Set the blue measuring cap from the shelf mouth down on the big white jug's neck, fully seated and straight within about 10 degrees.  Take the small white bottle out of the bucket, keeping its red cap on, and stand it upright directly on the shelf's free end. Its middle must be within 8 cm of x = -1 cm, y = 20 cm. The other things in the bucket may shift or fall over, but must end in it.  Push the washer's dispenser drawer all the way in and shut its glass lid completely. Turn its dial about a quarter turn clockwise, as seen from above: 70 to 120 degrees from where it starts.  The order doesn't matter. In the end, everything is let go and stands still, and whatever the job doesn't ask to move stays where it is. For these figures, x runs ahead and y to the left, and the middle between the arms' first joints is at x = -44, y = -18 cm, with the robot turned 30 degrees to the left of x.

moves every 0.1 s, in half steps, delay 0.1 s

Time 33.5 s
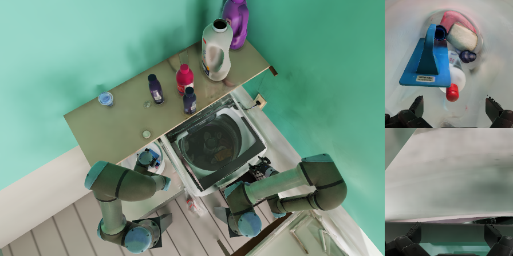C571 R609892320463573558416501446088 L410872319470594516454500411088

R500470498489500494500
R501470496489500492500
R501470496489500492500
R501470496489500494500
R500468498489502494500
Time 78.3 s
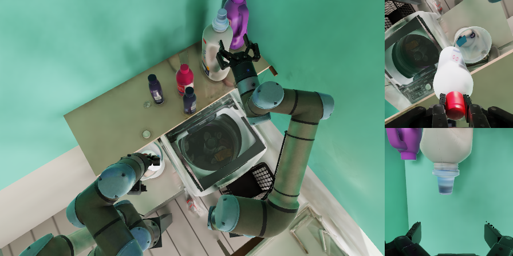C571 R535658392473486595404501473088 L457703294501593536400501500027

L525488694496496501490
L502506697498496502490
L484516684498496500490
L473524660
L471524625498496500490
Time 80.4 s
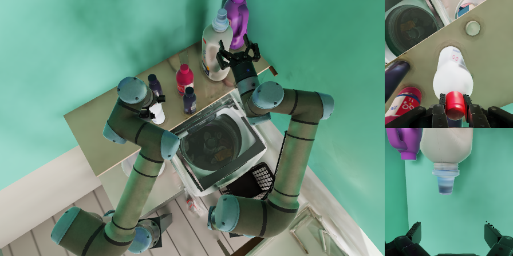C571 R535658392473486595404501473088 L456709350499594534400500495027

hold
L500500500502500500520
L500500500502500500520
L500500500500500500520
L500500500498500500510
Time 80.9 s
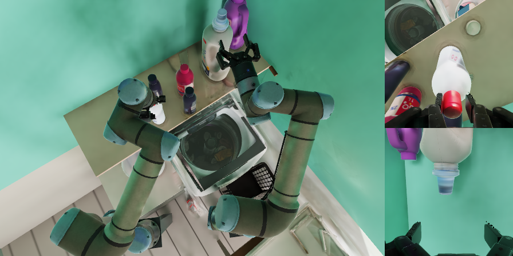C571 R535658392473486595404501473088 L456709350499594534400500495041

hold
hold
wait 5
L498490498500500500507
L499478496500500500507
L501470494500500500513
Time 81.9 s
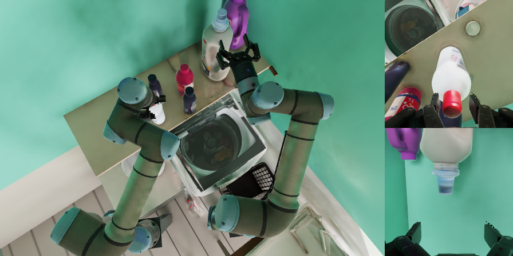C571 R535658392473486595404501473088 L456708349499594534400500495050

L501468492500500500507
L501470492500500500513
L501468492502500500507
L501470494500500500514
L501468492500500500507
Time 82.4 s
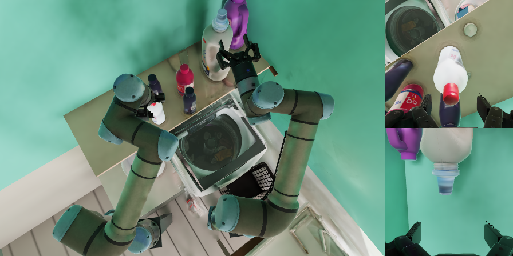C571 R535658392473486595404501473088 L456701348499594534400500495068

L501470494500500500513
L501470492500500500507
L501470494500500500513
L501468492500500500507
L503480496500500500507
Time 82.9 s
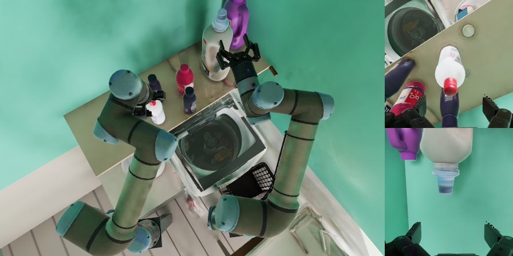C571 R535658392473486595404501473088 L456694346499594534400500496084

L502492498
hold
hold
hold
hold
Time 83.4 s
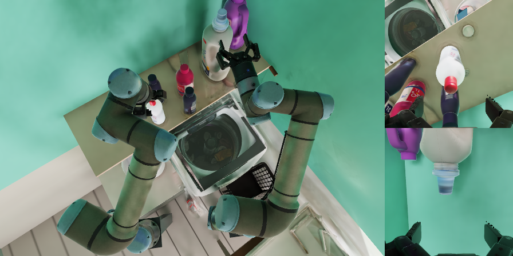C571 R535658392473486595404501473088 L456693346499594534400500496088

hold
hold
hold
hold
hold
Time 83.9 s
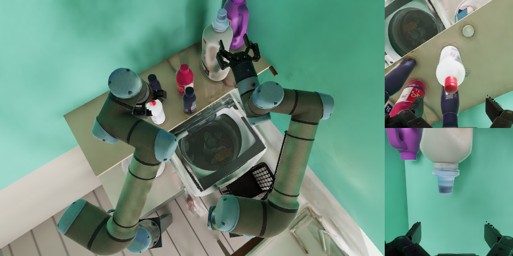C571 R535658392473486595404501473088 L456693346499594534400500496088

hold
hold
hold
hold
hold
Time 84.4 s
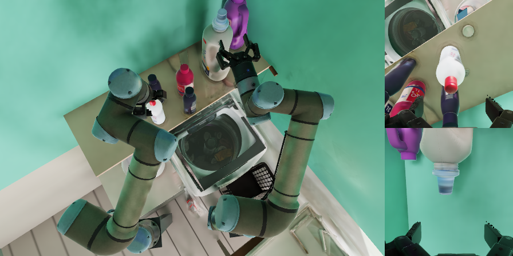C571 R535658392473486595404501473088 L456693346499594534400500496088

done
